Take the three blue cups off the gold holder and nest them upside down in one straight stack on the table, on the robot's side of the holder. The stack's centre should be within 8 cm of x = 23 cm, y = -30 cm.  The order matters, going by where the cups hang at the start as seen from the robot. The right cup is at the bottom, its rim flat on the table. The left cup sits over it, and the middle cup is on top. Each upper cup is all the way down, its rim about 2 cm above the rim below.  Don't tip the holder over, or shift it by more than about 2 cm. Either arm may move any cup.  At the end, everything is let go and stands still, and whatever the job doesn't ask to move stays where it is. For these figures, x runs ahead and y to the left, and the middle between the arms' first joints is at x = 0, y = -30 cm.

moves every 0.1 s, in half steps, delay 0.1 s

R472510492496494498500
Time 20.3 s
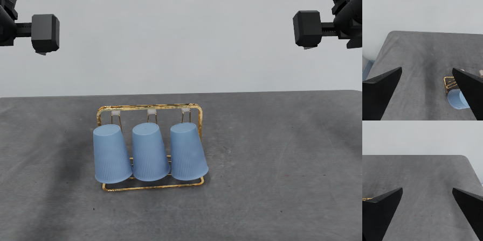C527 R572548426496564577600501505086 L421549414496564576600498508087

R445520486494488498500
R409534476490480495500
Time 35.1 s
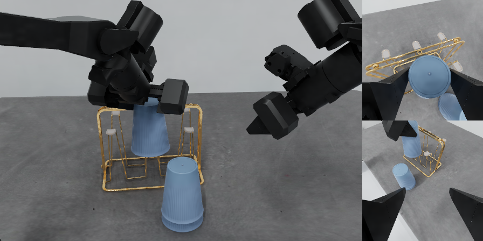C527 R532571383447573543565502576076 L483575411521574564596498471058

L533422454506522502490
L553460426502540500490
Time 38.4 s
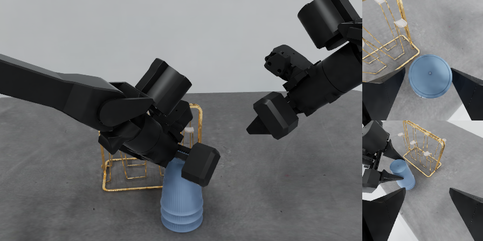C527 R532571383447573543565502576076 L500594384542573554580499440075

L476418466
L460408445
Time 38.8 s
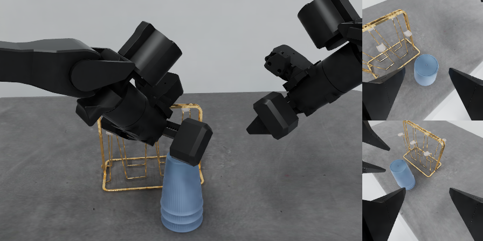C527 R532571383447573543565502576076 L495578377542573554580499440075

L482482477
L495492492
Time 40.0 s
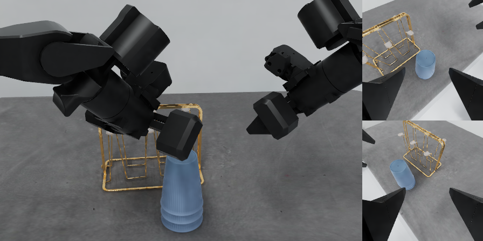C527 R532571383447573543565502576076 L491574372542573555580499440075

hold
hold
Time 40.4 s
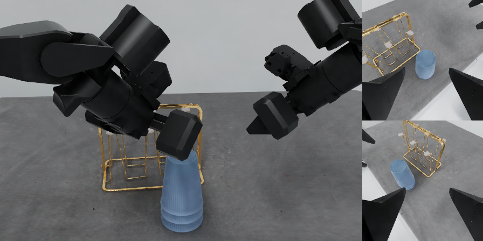C527 R532571383447573543565502576076 L491574372542573555580499440075

done
